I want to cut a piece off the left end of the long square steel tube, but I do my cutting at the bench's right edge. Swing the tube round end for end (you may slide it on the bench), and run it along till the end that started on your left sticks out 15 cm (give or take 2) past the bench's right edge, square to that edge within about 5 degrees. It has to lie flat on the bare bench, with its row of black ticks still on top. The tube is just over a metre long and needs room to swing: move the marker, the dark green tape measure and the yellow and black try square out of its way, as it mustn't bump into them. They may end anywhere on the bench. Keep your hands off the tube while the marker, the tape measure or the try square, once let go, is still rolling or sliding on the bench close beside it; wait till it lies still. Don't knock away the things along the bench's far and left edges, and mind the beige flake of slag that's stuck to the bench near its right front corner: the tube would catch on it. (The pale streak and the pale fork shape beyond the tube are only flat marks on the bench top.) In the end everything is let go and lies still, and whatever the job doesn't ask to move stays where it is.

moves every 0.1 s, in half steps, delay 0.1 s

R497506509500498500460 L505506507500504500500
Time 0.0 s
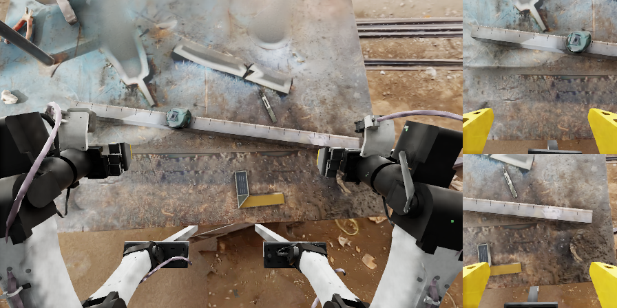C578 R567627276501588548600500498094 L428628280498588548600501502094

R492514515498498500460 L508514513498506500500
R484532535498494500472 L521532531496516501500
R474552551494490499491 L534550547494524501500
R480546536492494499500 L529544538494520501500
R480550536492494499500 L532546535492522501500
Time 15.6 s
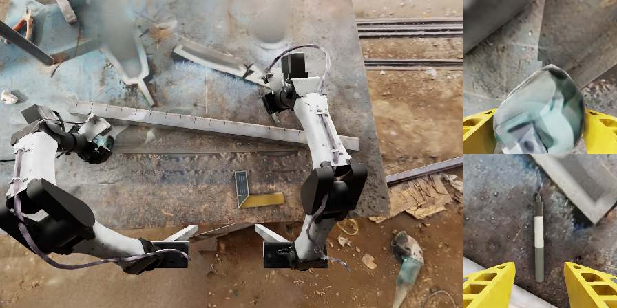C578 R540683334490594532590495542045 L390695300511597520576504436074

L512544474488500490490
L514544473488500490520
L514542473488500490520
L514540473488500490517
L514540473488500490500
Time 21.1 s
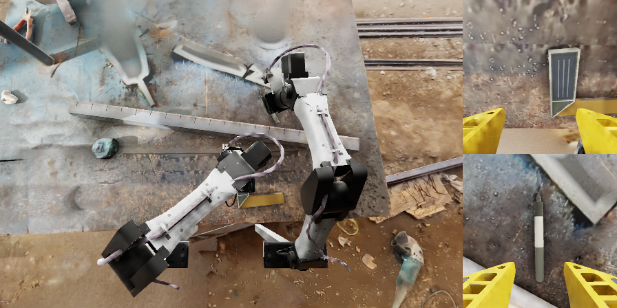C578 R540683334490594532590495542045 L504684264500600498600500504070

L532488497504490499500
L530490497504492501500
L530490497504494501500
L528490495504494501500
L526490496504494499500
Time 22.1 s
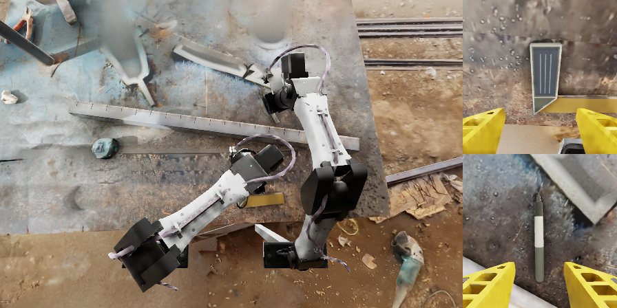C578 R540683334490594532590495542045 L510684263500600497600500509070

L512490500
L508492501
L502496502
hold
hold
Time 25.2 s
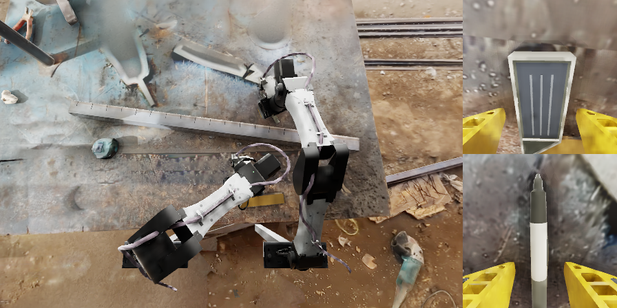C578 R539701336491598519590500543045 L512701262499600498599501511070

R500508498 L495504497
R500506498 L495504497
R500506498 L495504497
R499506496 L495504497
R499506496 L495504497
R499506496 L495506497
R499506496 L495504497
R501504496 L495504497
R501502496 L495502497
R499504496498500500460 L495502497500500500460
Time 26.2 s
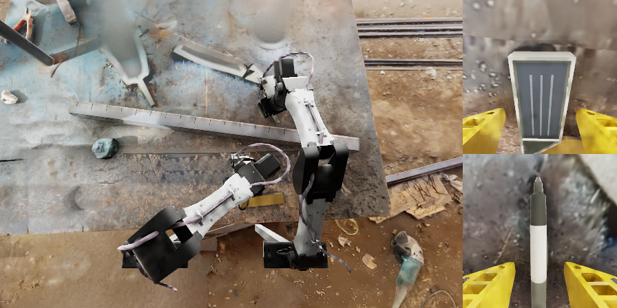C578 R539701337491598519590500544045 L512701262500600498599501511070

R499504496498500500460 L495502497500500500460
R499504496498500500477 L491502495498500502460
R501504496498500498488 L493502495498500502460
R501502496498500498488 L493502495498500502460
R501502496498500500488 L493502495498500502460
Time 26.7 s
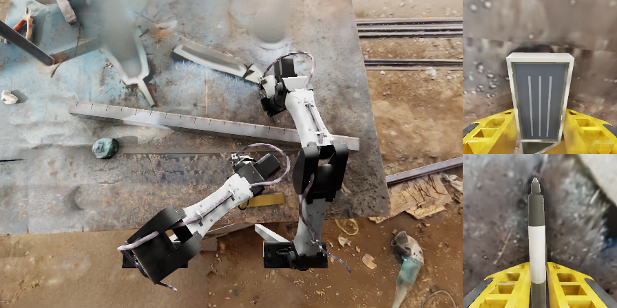C578 R539701337491598519590500544013 L512702262500600499599500511040

R501492496502500500490 L493490497
R500480498 L495480497
R501450496508500501490 L498450498
R502420498516500501490 L502420502
R500390498523500502490 L518392513505500491490
R499360506531500503490 L537370526513500482490
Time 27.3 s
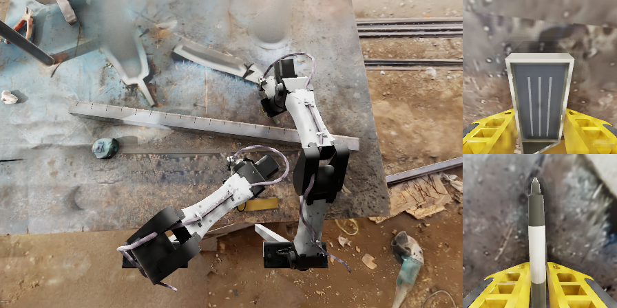C578 R540700334491598518590500544013 L506698258490599492599511510040

R498354514533500503490 L542380531516500477490
R499364516531500503490 L537400528515500479490
R500396512525500502490 L530428521511500482490
R500420510521500503490 L528446520511502484490
R499424508518500501490 L526452520511500484490
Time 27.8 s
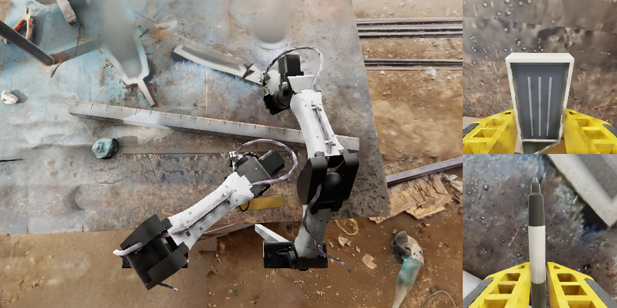C578 R539690335490596526590498544013 L508687259493600494599508510040

R499426508518500501490 L526452520511500484490
R499424508518500501490 L526452520510500484490
R499424508518500501490 L526452520510500484490
R499430508516500501490 L521456515510500486490
R501446508514500502490 L512470508507502491490
R501470506508500501490 L505488503
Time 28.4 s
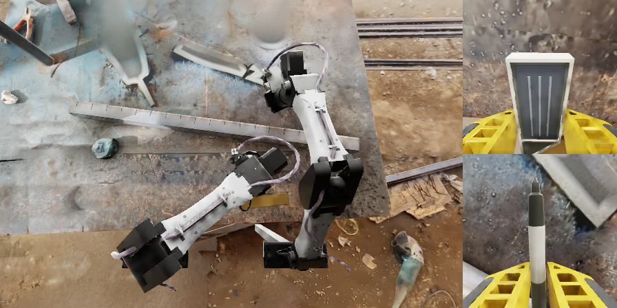C578 R539682336489594532590495543013 L511681261500600499599500511040

R500490502
hold
hold
hold
R509502490498502500490 L490504500
R519502483 L478504500
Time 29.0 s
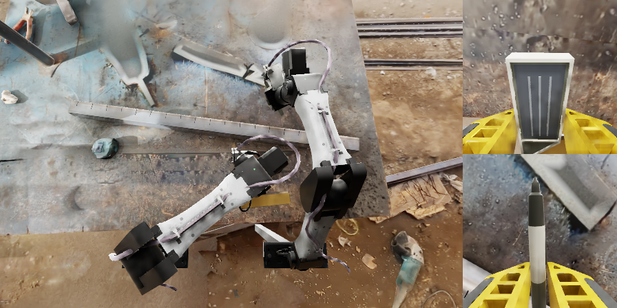C578 R539680336489594533590495543013 L511681262500600499600500510040

R541500465498508500490 L451506496
R562492457500514500490 L423510491
R557486464500514500490 L430510494
R559488464500514500490 L428512494
R560496457498514500490 L422518493
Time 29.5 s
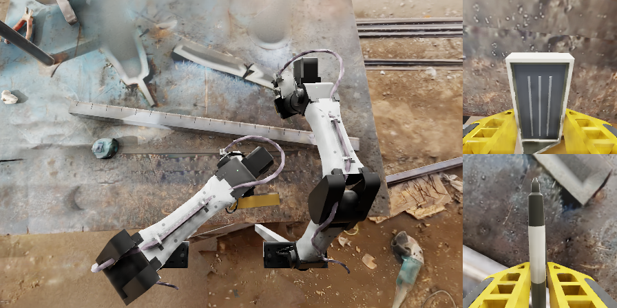C578 R548680328492594532592495538013 L502680261501600499600499510040

R570502448496516501490 L407520491
R557498464500514500490 L430516492
R553496465500512500490 L432516491
R554498458500512500490 L425520490
R566500448498514500490 L409522487496504503490
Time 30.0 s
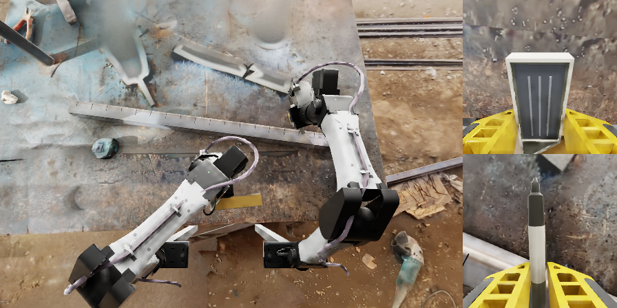C578 R560681319495595530596496529013 L486681260501600499599499511040

R555500462498512500490 L431518489496504503490
R553500463498512500490 L433518489496506503490
R555502456498512502490 L427522488496506503490
R566504446498514502490 L411524487496504503490
R553500463500510502490 L433520487496506501490
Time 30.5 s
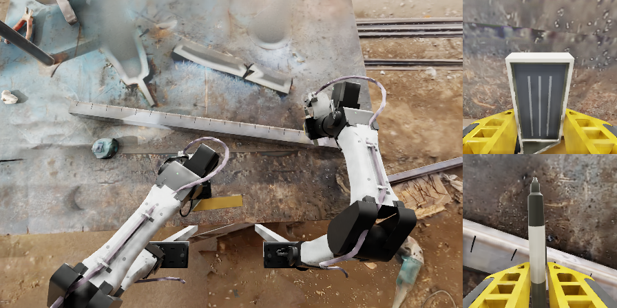C578 R573681308498596528598496519013 L471682260501600500599499511040

R547500464498508502490 L435520487496506501490
R550502457498510502490 L427522486494506503490
R562504445497512505490 L414524484494506503490
R548504457499510504490 L435520485496508503490
R544504458497508505490 L436522482494510503490
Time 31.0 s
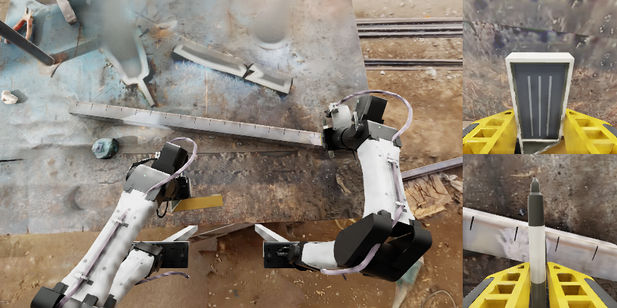C578 R584681301501596527599496511013 L458683260501600500599499511040

R545506454497510505490 L428522484494508501490
R557506444495512505490 L416524482494506501490
R543504456497510505490 L438522482494508501490
R543506456497508505490 L438522482494510501490
R547506452497508505490 L430524481494510501490
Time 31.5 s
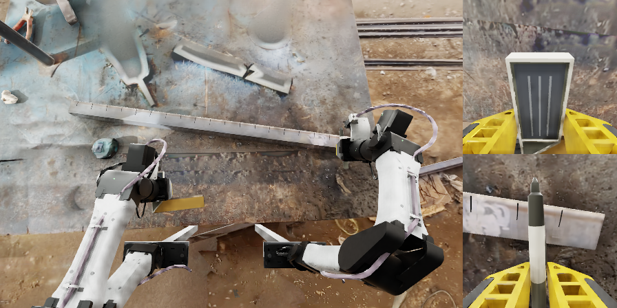C578 R595681291503597525600497502013 L443684259501600500599499511040

R559508441497512505490 L417526479494508501490
R541506457497508505490 L442522481496510501490
R538512459497508505490 L442522481496512501490
R541520457497508507490 L432524481494510499490
R554528446497512507490 L419526479494508499490
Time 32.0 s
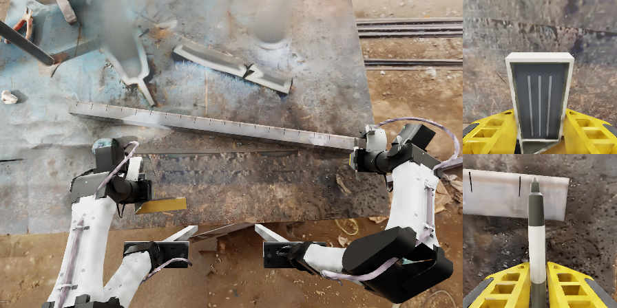C578 R607682281504597523600497493013 L428685258500600502599500511040

R538524461499508506490 L446526483491510497490
R530536471499504506490 L447524485491512497490
R530548473499502506490 L435522489493510497490
R536560463497506507490 L417520492496508499490
R526554471495504509490 L441516500498510498490
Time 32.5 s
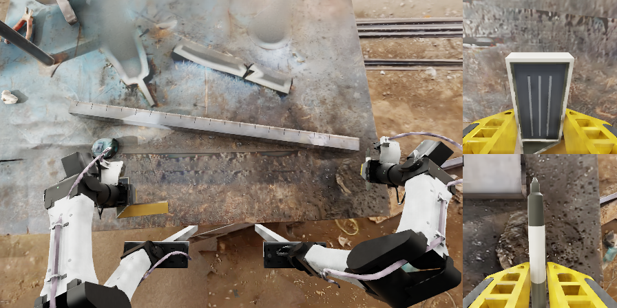C578 R617685274507597523599496486013 L413688255501600499599499511040

R514560475494502511490 L441514500498510498490
R513562482495500509490 L433516497498508498490
R516570477496500511490 L414518496498506498490
R507558481496500511490 L443516497498506498490
R502554486496500511490 L445524497498508498490
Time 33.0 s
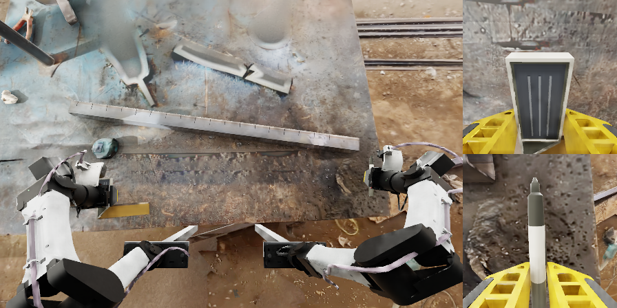C578 R621693270507597521599497485013 L399689255500600499600500509040

R499550492497498509490 L437532497497506496490
R499550492497500509490 L434534495
R494546489498500511490 L446544495497504496490
R495540493498500511490 L453552496500506498490
R493536495498500511490 L465556496
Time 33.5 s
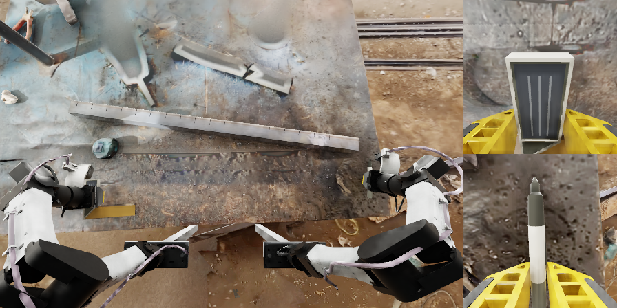C578 R622697269507597522599496486013 L388694255499600500600501507040

R493534495498500511490 L481552493497502494490
R493530495498500511526 L495542493497502494490
R493528495497500509526 L503536491497500492490
R493528495497502509519 L508530488495500493490
R493528495497502509500 L510530488495498493490
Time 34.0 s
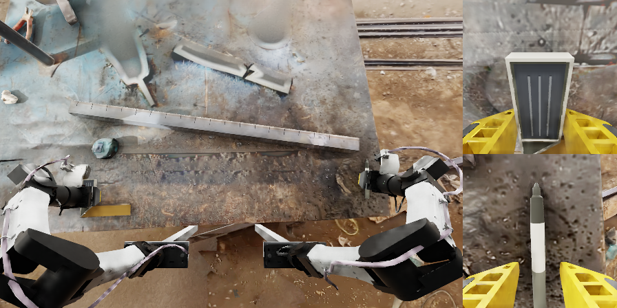C578 R622698269506597521599497486038 L384699256498600501600502505040

R493506493497502509500 L510528488495498493525
R495480495 L510526488495498493525
R498444498 L512526486495498493522
R509412505506500497500 L512526486495498493500
R518390511511500490500 L512522488495498493500
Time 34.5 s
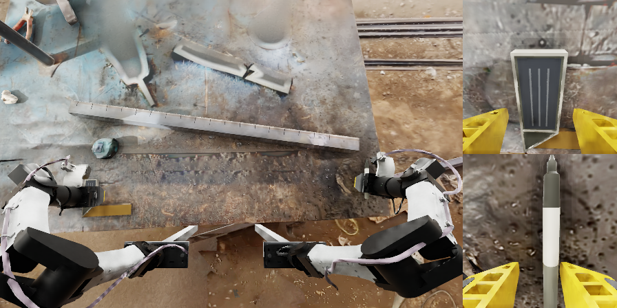C578 R619698266497599516599505485038 L384700256499600500600501505064

R507382519514494486500 L510502488497498492500
R488386524514488486500 L507480493
R482410523510488488500 L502474498
R461434533512480490540 L495446507
R440454543512474490540 L488418514507500507500
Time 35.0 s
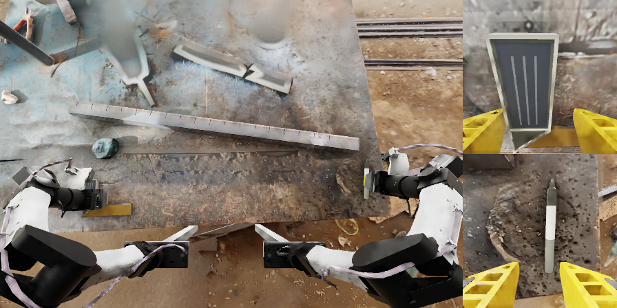C578 R617683266500598519599502488048 L387701252504600496600496506064

R420464544513468492527 L483396519510500509500
R436476529509476494508 L479414520512500512500
R440480528510476496500 L482418523516500511500
R432484530512474496500 L491416520517500505500
R415484537513468496500 L491400522521500505500
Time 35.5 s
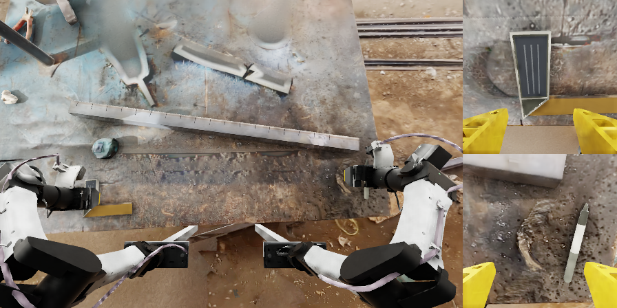C578 R604681273498597523600501506084 L386687253505600496600495506064

R430480530512474496500 L490414524522500509500
R432482530512476496500 L495416529527500506500
R426484533512474496500 L501416530531500503500
R413484535512470496500 L502408534537498502500
R432482528512476498500 L501418532535500502500
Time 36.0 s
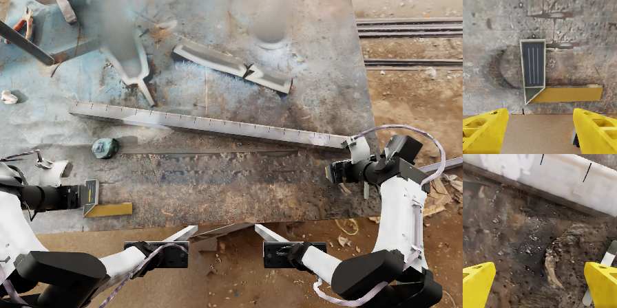C578 R589681279494596527597499526084 L386674256506600508600494507064

R434484527512478498500 L504418534537500502500
R426486531512476498500 L508416535536500500500
R410486533512472500500 L510406537540500499500
R429484526510480500500 L508416533537502502500
R431484524511480502500 L507418531537502502500
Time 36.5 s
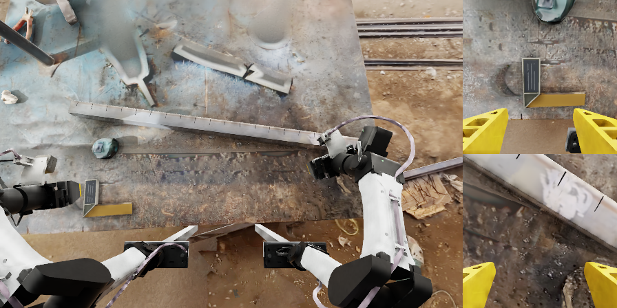C578 R576681284489595530591497541084 L386664260507597523599490508064

R426484529512478502500 L512416533539502502500
R412484531512474502500 L514410534541502501500
R429484524511480502500 L513418530537502502500
R431488522509482505500 L513422530537504502500
R425490527509480505500 L515424530539504502500
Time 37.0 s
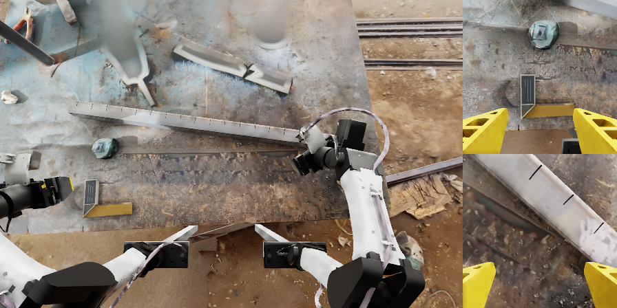C578 R562681290483593533582494557084 L387653264510591541599486507064

R410492529507474505500 L516418532543504501500
R427494524505480505500 L515424528537504504500
R430492530505480505500 L515422530539504504500
R425486539509478505500 L514420532539504506500
R410484544511474506500 L514414532543504505500
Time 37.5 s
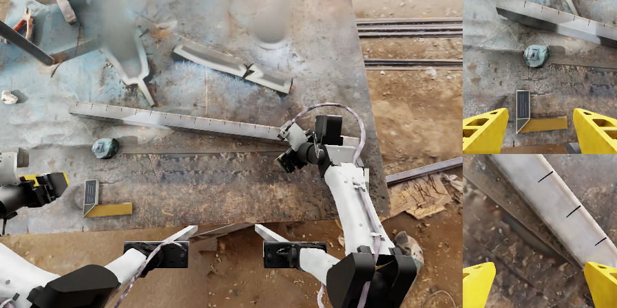C578 R549682293477592531573495568084 L388647268512583555598483504064

R427484537511480506500 L515422526537504504500
R427482535509480507500 L516420526539504504500
R421482538509476507500 L517418530541504503500
R408482544511472506500 L519412529543502503500
R425484535509476507500 L522424523535502500500
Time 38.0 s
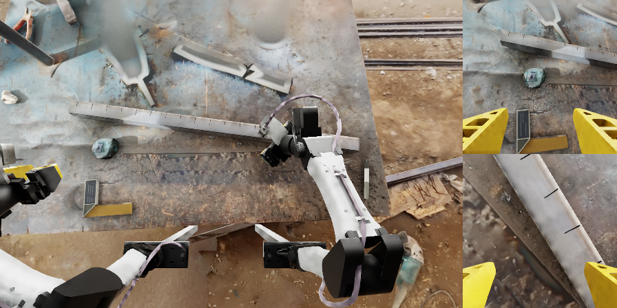C578 R533683300468590530560494580084 L389637273511569571599485499064

R424484533509476507500 L524428520534504498500
R419482538509472507500 L522428521535504500500
R404482543512468508500 L522426523538504500500
R420484532509474507500 L525436514532504499500
R422484529509474507500 L528452508523504494500
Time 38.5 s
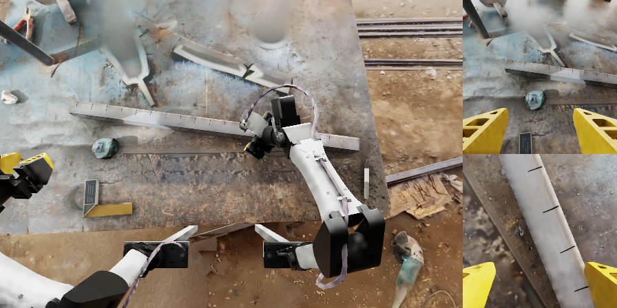C578 R519683305461588526546494588084 L389627278510555583599488495064

R417484534509472507500 L523462506519504493500
R403484537510466509500 L521464507517502495500
R419486526507472507500 L521468505515502495500
R426486521505474507500 L522472500512502496500
R432486520505476507500 L522476498510504496500
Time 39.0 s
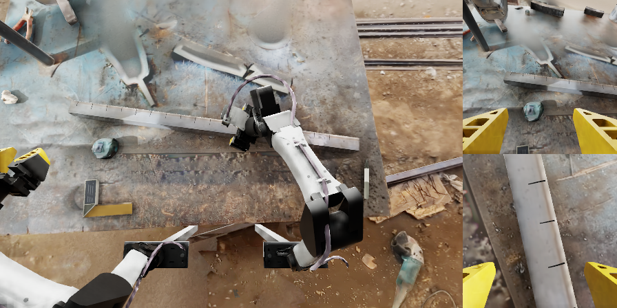C578 R506683311454586523532492594084 L390624279512550586599487494064

R430486520505476507500 L520480499508504499500
R435488513505478507500 L518480499508504499500
R443488512505482505500 L518480497506502499500
R453486510503484506500 L516484497506502499500
R459486507503486504500 L510490498
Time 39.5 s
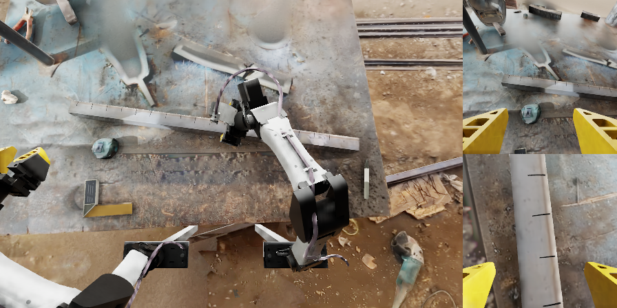C578 R498683315450584519523491597084 L391623279513548587599486493064

R461488507503488504500 L506496499
R460488505503488504500
R462488504503488506500
R462488504503490506500
R466488504503490504500
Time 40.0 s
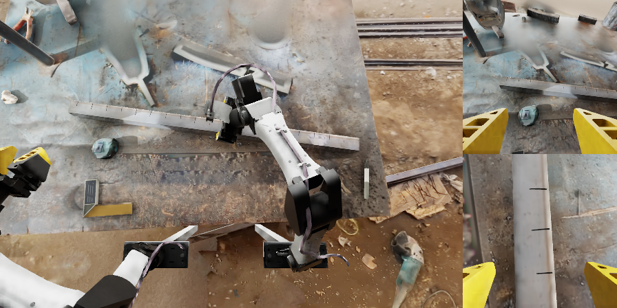C578 R494683316448583517518491598084 L392621279513546588599486492064

R470488501503492504500
R475490498502494502500
R479490497502494502500
R479490497
R480490499
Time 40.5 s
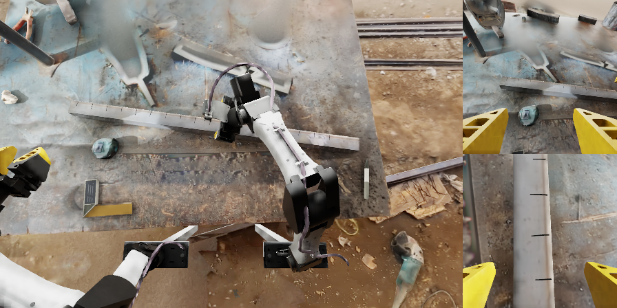C578 R492683317447583516516491598084 L392621279513546588599486492064

R484492499
R490494500
R496498499
hold
hold
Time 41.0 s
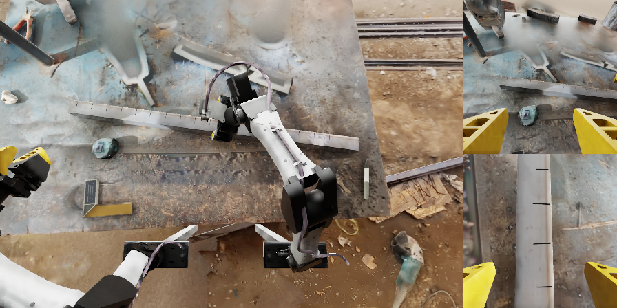C578 R490682317446583516514490599084 L392621279513546588599486492064

hold
R498516500496500499500
R494532499493500497500
R491550497491502493500
R491554497489502494500
R494548501491502493500
R497538505493504493500
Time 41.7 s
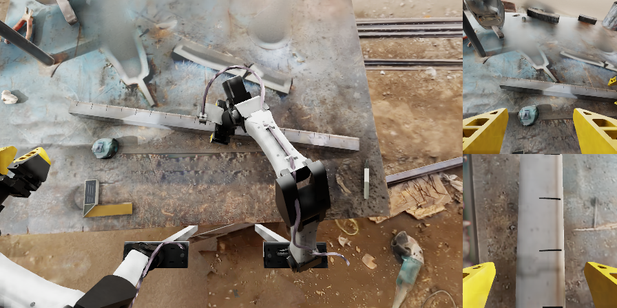C578 R488690316448585510512495599084 L392621279513546588599486492064

R499530504495504495500
R501518504497506494500
R503516506497506494500
R503516508497506494500
R505520505497506494500
